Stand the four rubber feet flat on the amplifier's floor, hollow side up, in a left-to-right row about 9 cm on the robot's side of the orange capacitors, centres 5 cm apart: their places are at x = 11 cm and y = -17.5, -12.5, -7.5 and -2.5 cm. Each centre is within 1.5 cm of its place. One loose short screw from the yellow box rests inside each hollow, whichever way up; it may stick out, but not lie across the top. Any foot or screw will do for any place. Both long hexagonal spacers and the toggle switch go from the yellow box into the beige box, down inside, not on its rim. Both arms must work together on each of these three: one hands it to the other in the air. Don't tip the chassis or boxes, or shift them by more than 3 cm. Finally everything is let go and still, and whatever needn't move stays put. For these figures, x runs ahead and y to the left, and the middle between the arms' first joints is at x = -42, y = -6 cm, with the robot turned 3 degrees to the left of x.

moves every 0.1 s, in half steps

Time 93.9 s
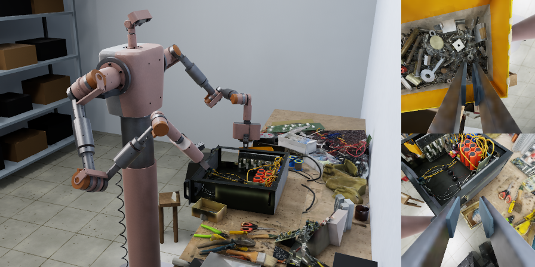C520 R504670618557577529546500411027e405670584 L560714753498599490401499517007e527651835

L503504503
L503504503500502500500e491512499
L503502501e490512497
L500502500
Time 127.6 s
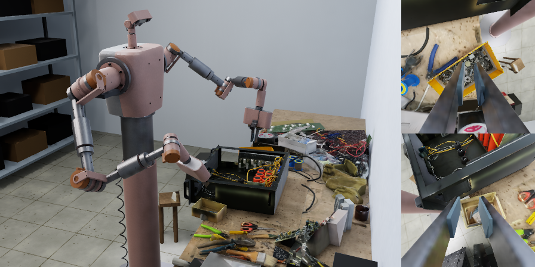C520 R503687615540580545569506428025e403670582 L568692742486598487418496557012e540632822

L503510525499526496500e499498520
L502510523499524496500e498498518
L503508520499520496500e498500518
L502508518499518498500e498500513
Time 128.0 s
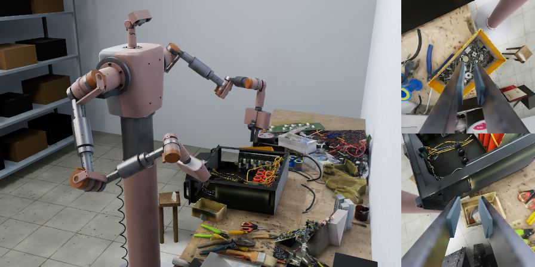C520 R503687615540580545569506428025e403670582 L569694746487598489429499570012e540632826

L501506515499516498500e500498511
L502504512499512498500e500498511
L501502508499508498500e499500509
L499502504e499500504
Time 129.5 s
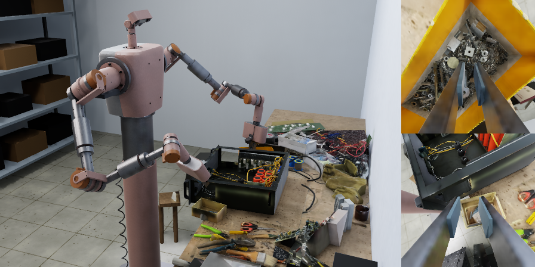C520 R503687615540580545569506428025e403670582 L567714749486598489436500577012e536640828

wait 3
L502502499
L504504499502502499500
L504504499e490520484
L504502499e486526484
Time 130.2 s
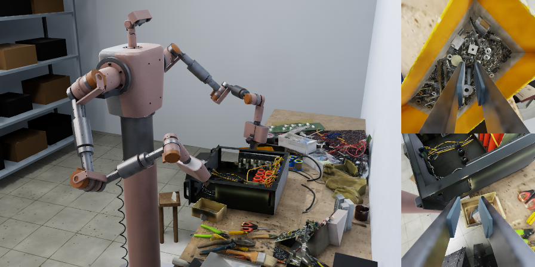C520 R503687615540580545569506428025e403670582 L568714749487599490436500577012e535641827

L503502497
L504504499
L504504499
hold
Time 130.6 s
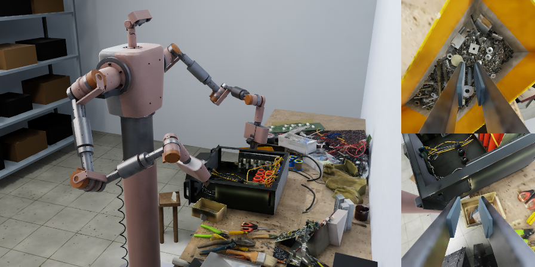C520 R503687615540580545569506428025e403670582 L569715749487599490436499577012e534643825

L500502500e492514490
L500504500e490516489
L499506498
L500506500
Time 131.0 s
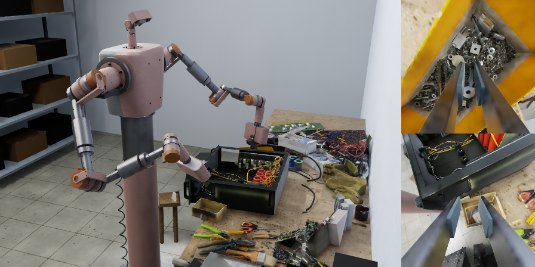C520 R503687615540580545569506428025e403670582 L569715748487599489436500577012e533645824

L501506502
L500506500
L502504499
L500500500
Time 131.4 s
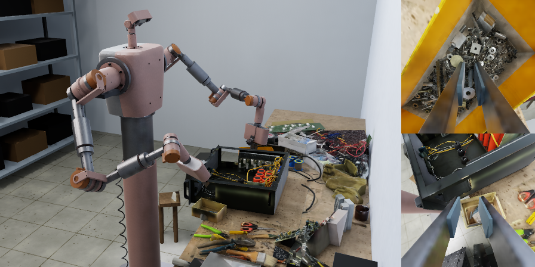C520 R503687615540580545569506428025e403670582 L569716748487599489436500577012e533645824

hold
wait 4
L500500500500500500495
L500500500500500500495
L500500500500500500495
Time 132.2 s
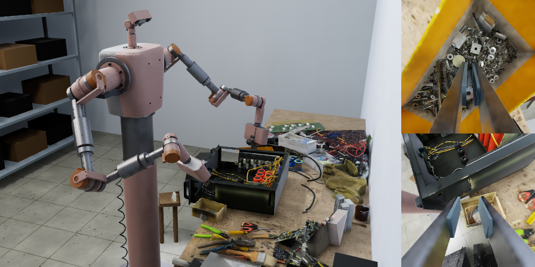C520 R503687615540580545569506428025e403670582 L569716748487599489436500577006e533646824

L500500500500500500495
hold
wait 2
L501454497500500500507
L501408497
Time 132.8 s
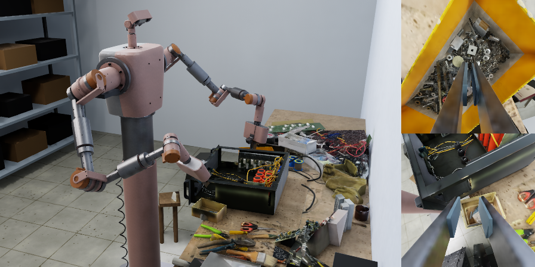C520 R503687615540580545569506428025e403670582 L568711748486599490436499577005e533644824

L498416488503486501500
L494440483506472504500
L493472488503484503500
L498492494
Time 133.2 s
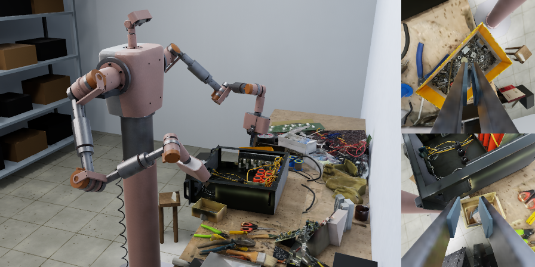C520 R503687615540580545569506428025e403670582 L568700746486599491427496568005e536641822

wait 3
Le500500500
L501498497500496500500e501500497
L500498494501492502500e501500496
L498496490501490502500e501500491
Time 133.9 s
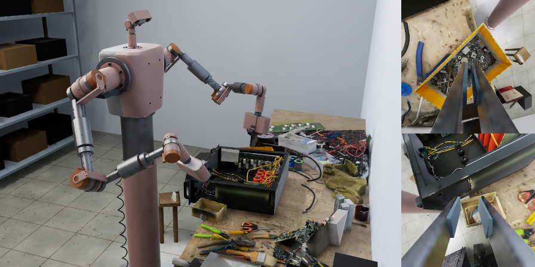C520 R503687615540580545569506428025e403670582 L568700746486599491426496567005e536641822

L497494486501486502500e500500489
L496494484501482502500e500500487
L498494482501478504500e501500485
L496492478501476504500e502500482
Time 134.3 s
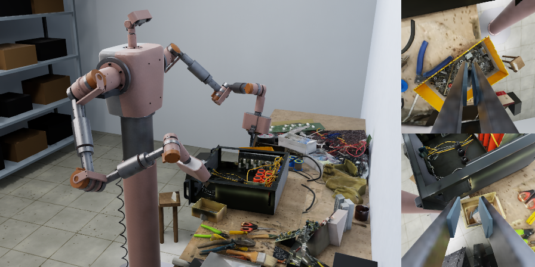C520 R503687615540580545569506428025e403670582 L567699742485598489416493554005e536641819

L495490474501474504500e501498480
L494488472501472504500e501498478
L496488472502470506500e502498476
L493488470502468506500e500498472
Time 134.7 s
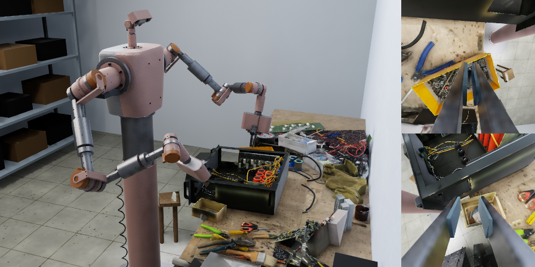C520 R503687615540580545569506428025e403670582 L566697736484598487406489534005e536641814

L492486467505466507500e500498472
L491484465505464507500e499498468
L491484463503462508500e500498470
L489484464503460508500e499498473
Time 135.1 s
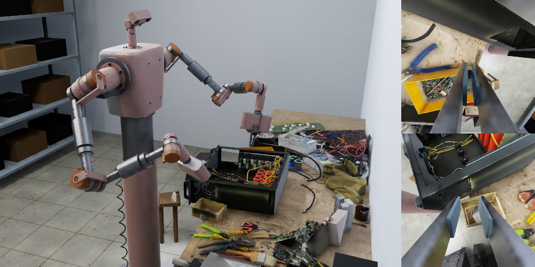C520 R503687615540580545569506428025e403670582 L564694729482597486402483505005e536640808

L488482462505460509500e499496468
L487482460505460509500e498496467
L486482461505458509500e497496467
L486480461505456509500e497496467
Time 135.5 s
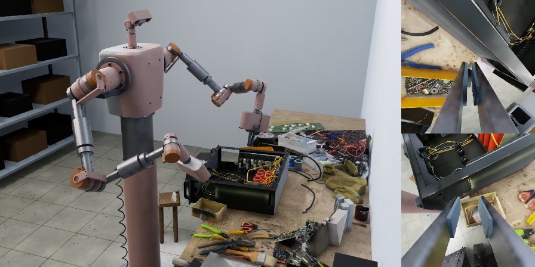C520 R503687615540580545569506428025e403670582 L561690721481597484407477472005e536639802

L485480459506456511500e497494467
L483478459506456511500e496494465
L483478459506456511500e496494465
L480478458506456511500e496492465
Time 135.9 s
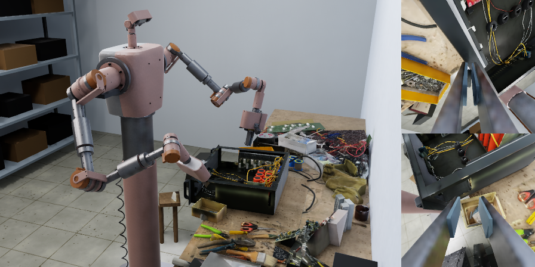C520 R503687615540580545569506428025e403670582 L557685713479596482424472441005e535638794

L481478460509456512500e496492465
L479478461509458512500e493492464
L479478461509456512500e494492466
L477478461509456512500e492492467
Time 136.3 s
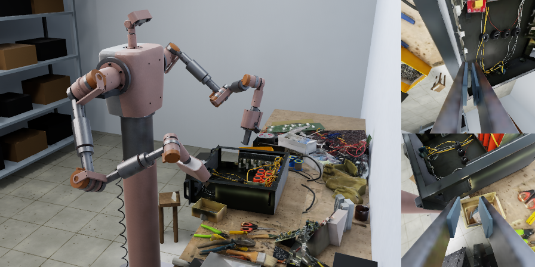C520 R503687615540580545569506428025e403670582 L554682706477595481448471420005e534636788

L478476463509458512500e492492467
L478476463509460512500e493492469
L478478463509460512500e493490469
L477478466509460512500e492492471
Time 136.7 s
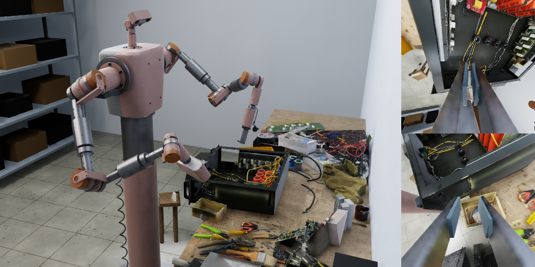C520 R503687615540580545569506428025e403670582 L548676697474594479484475405005e532634781

L478478468508462510500e492492471
L478478468508464510500e492490471
L476480470510466511500e492488471
L477480472510468511500e492488471
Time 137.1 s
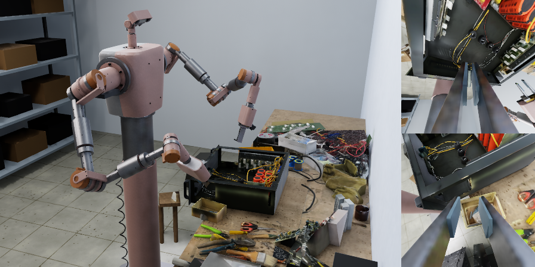C520 R503687615540580545569506428025e403670582 L544672691472594479513482402005e531632775

L478482474508468510500e491492476
L480482475507470508500e492492477
L482484479509472507500e492490477
L482484479509474507500e492490477
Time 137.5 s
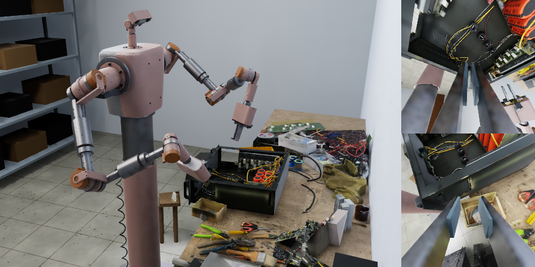C520 R503687615540580545569506428025e403670582 L540669686471593479535490407005e529630770

L482486481507476508500e492492479
L483486483507478508500e492494484
L486488486507482506500e494494485
L489490487504484505500e496494489
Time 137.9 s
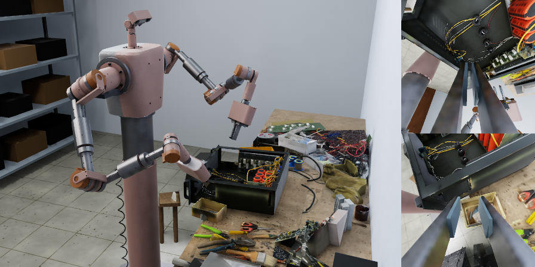C520 R503687615540580545569506428025e403670582 L537666683469593479550497413005e527629767

L490492489503486503500e497496491
L491494493503490503500e497496491
L493496494503494503500e497496492
L496496495e498498494
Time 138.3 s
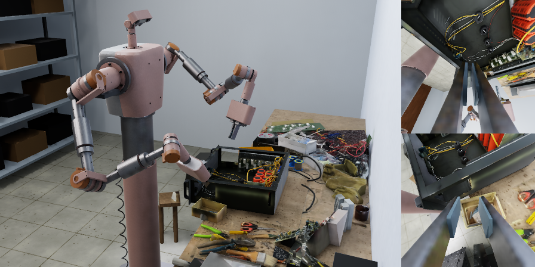C520 R503687615540580545569506428025e403670582 L535665682469593479555499417005e527628765

Le499500498
hold
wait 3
R508498516499502498500e507504508
R532490559500506494500e526514529
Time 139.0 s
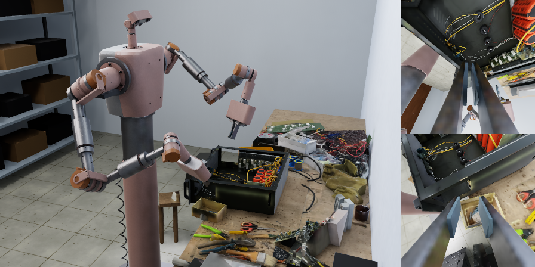C520 R505687618541580544568506426025e405671585 L535665681469593479555500417005e527628765

R558474611502508489500e550524556
R572450657504510482500e568528580
R576418683509512473500e574526597
R564394692514512469500e571520602
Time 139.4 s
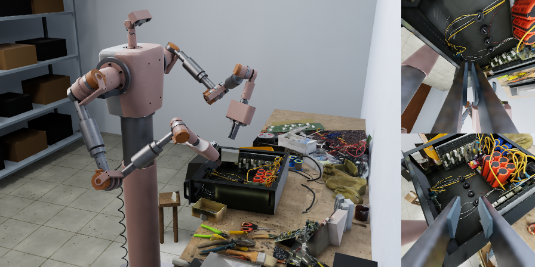C520 R519675649556570543560501420026e416676600 L535665681469593479555500417005e527628765

R545384675517510470500e566512597
R526392642516506475500e551504581
R513426587511504483500e531500550
R503468537504500492500e512500521
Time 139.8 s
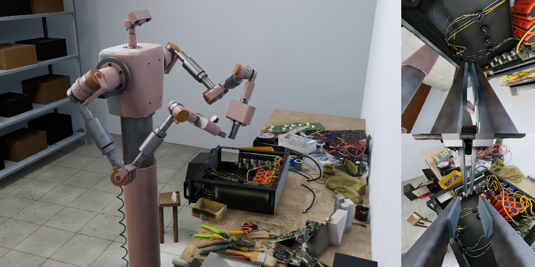C520 R524657674568556546556500417026e426677614 L535665681469593479555500417005e527628765

R501494508
hold
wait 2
R514510508e498502507
R535532526e501504519
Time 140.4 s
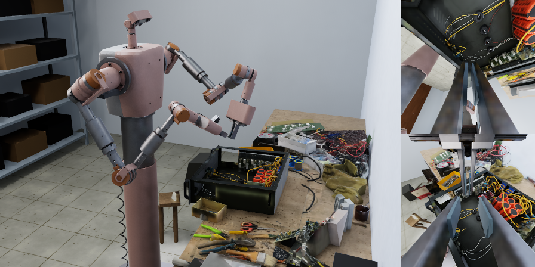C520 R527658675569556546556500417026e426677615 L535665681469593479555500417005e527628765

R538538529e501504521
R519522517e500502513
R502506506
hold
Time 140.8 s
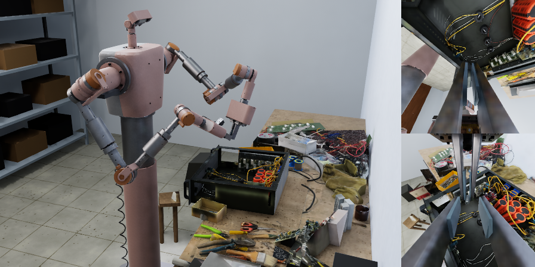C520 R531661678569556546556500417026e427677618 L535665681469593479555500417005e527628765

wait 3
R501504504
R503508509
R503508509500502500500
R501504504500502500495
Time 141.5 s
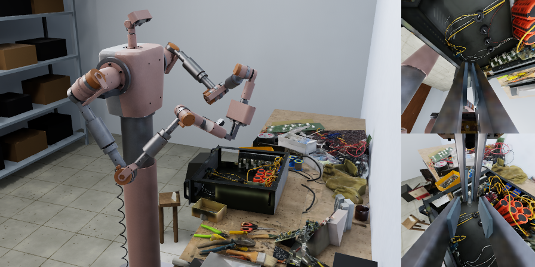C520 R531662679569556546555499417024e427678619 L535665681469593479555500417005e527628765

R500500500500500500495
R500500500500500500493
R500500500500500500493
R500500500500500500493
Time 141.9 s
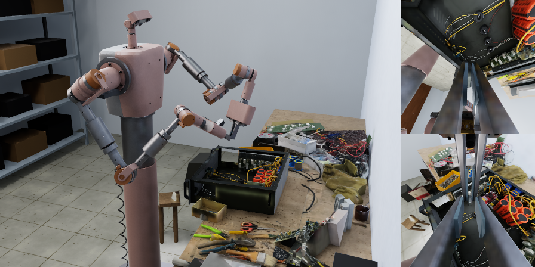C520 R531663679569556545555499417014e426678619 L535665681469593479555500417005e527628765

R500500500500500500494
R500500500500500500495
R500500500500500500495
R500500500500500500495
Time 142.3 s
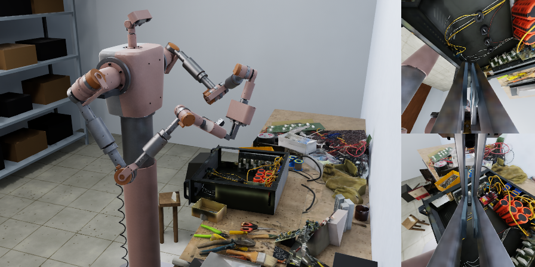C520 R531663679569556545555499417005e426678619 L535665681469593479555500417005e527628765

R500500500500500500495
hold
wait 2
R500500500500500500507
hold
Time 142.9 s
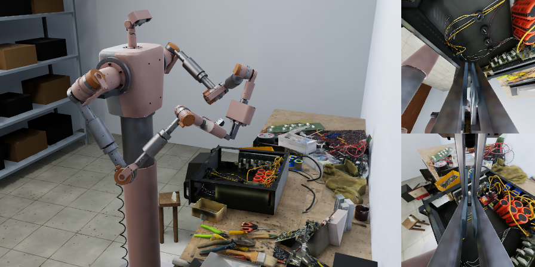C520 R531663679569556545555499417005e426678619 L535665681469593479555500417005e527628765

hold
hold
L500500500500498500533
L500500500500498500533
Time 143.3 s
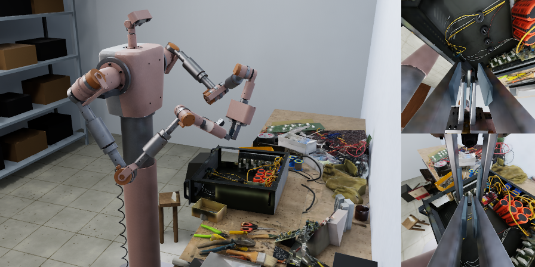C520 R531663679569556545555499417005e426678619 L535665681469593479556500417030e527628765

L500500500500500500515
hold
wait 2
L508478505
L517452511
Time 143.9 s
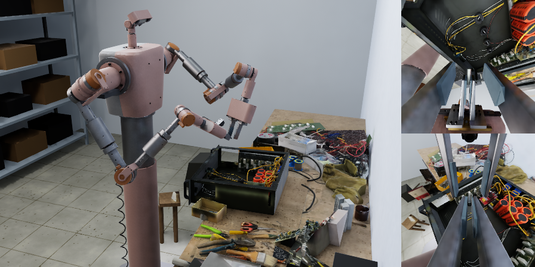C520 R531663679569556545555499417005e426678619 L536662682469593479556500417038e527627765

L514466508e521470511
L504490501e515484512
L501500502
hold
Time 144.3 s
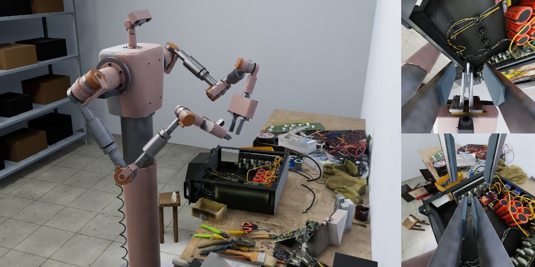C520 R531663679569556545555499417005e426678618 L537658683469593478556500417038e530623766

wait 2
R495510481499500503500e491502488
R482540428493500511500e476500458
R460570361486502520500e456498420
R434584307481502528500e436490389
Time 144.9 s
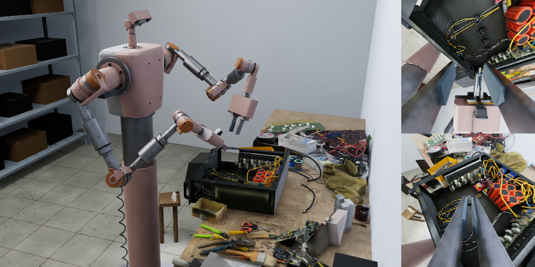C520 R525672661562566542556499417005e420677608 L537658683469593478556500417038e530623766

R406576279479500531500e420478374
R386554271481498528500e408466370
R377528285482498528500e405454379
R380506318485498523500e415450397
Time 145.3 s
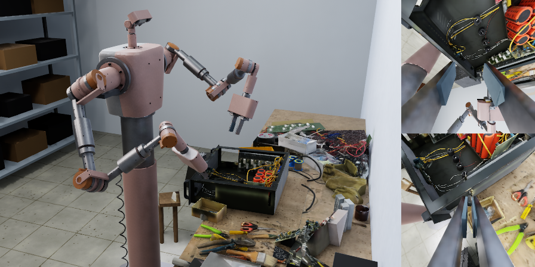C520 R501682617546582533559500419005e403670584 L537658683469593478556500417038e530623766

R401490364487496517500e429454424
R436490419493498511500e458468454
R475494467e480488482
R495498491
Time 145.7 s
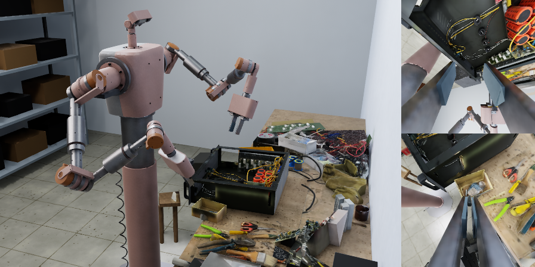C520 R490680602540587530560500420005e394665575 L537658683469593478556500417038e530623766

hold
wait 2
R523536511e504514516
R568618539502502499500e512540551
R585686569e514558580
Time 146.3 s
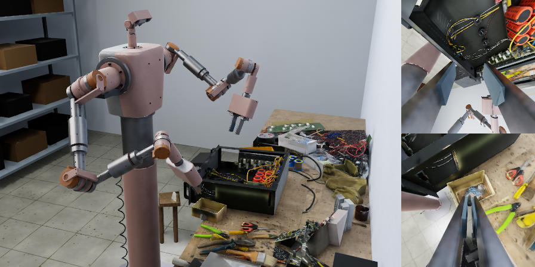C520 R500696606542586529559499419005e396669580 L537658683469593478556500417038e530623766

R557666569499498503500e511548571
R520580537e506522534
R502520510
hold
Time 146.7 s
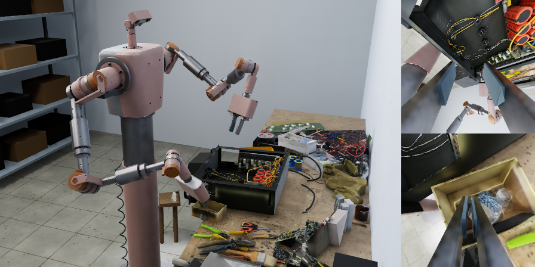C520 R504712614540587530560500420005e397674588 L537658683469593478556500417038e530623766

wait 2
R503506503
R508514505501502502500
R505514502
R503508503
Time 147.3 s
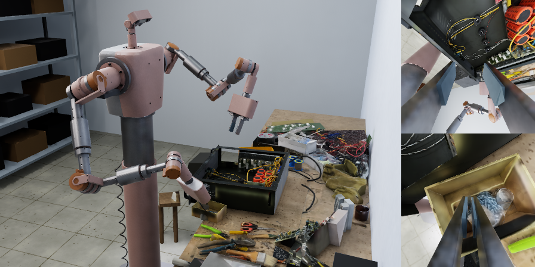C520 R505714614539587530560500420005e397675589 L537658683469593478556500417038e530623766

R503504501500500500521
R501502502500500500521
R500500500500500500506
hold
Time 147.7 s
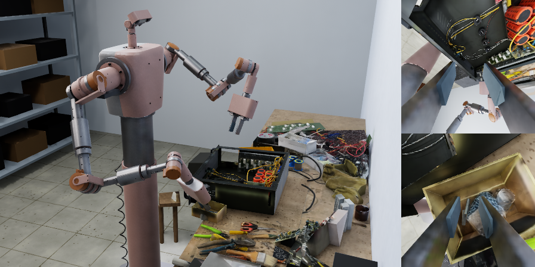C520 R505714614539587530559500420026e397674588 L537658683469593478556500417038e530623766

hold
hold
R483460487
R464422473
R477412479
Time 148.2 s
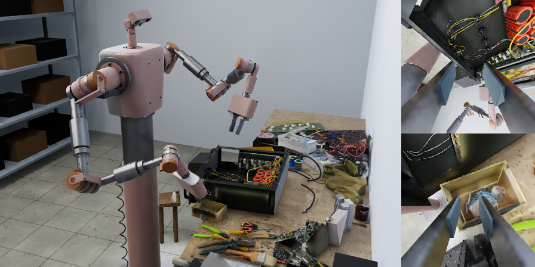C520 R501705611539587530559501420026e397673585 L537658683469593478556500417038e530623766

R495418491
R503420497
R502422499
R504452499
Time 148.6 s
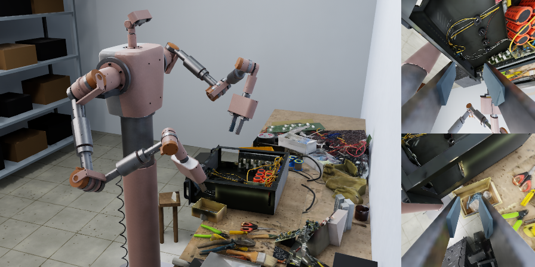C520 R501689611539587530559501420026e403669582 L537658683469593478556500417038e530623766

R504486499
hold
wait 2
L507506508502496499500e502506506
L526526529506484498500e504522522
